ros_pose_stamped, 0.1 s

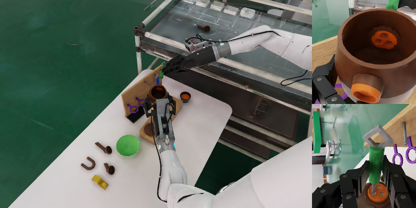R 564 -58 268, 65 66 -38, -13 -40 -91, 16. L 522 33 219, 74 -67 -10, -67 -74 -1, 86. Camera 135 486 928, 40 -46 -79, -75 -66 0
right_pose: {position: {x: 0.5639, y: -0.0578, z: 0.2676}, orientation: {x: -0.796, y: 0.240, z: -0.258, w: 0.493}}
right_gripper: {position: 0.0155}
left_pose: {position: {x: 0.5221, y: 0.0325, z: 0.2192}, orientation: {x: 0.690, y: -0.269, z: 0.627, w: 0.241}}
left_gripper: {position: 0.0860}

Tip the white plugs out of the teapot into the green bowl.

right_pose: {position: {x: 0.5592, y: -0.0505, z: 0.2641}, orientation: {x: -0.796, y: 0.240, z: -0.258, w: 0.492}}
right_gripper: {position: 0.0014}
left_pose: {position: {x: 0.5221, y: 0.0325, z: 0.2192}, orientation: {x: 0.689, y: -0.270, z: 0.628, w: 0.241}}
left_gripper: {position: 0.0808}
